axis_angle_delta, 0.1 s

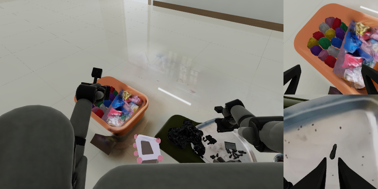R 478 -397 142, 10 -2 -99, 9 -100 3, 17. L 593 287 361, 74 13 -66, -2 -98 -22, 89. Base. Camera 64 60 871, 70 0 -72, -1 -100 0

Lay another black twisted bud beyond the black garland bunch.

right position: 0.4 0.2 0.2; rotation: 0.38 -0.85 0.36 0.6; gripper: 1.9
left rotation: 0.36 -0.93 0.08 0.1; gripper: 8.9
base: 0.0 0.0 0.0
